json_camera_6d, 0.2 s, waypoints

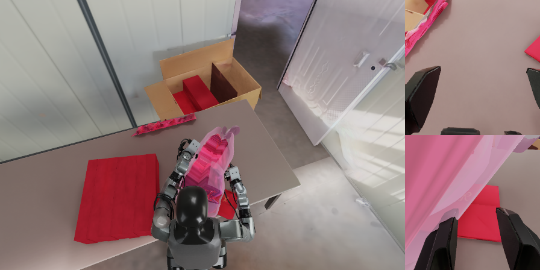R 138 175 1202, -34 -67 66, 94 -30 18, 34. L -64 72 1238, 19 -34 92, 79 61 6, 81. Camera 1171, 2 -55 -84
{"right": {"position": [0.138, 0.175, 1.202], "rotation": [-0.078, -0.682, -0.727, 0.939, -0.296, 0.177], "gripper": 0.034}, "left": {"position": [-0.064, 0.072, 1.238], "rotation": [0.581, -0.720, -0.380, 0.792, 0.607, 0.060], "gripper": 0.081}}

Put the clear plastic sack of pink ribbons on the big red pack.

{"right": {"position": [0.142, 0.204, 1.173], "rotation": [-0.292, -0.586, -0.756, 0.788, -0.595, 0.157], "gripper": 0.049}, "left": {"position": [-0.077, 0.117, 1.226], "rotation": [0.827, -0.510, -0.236, 0.461, 0.856, -0.236], "gripper": 0.082}}
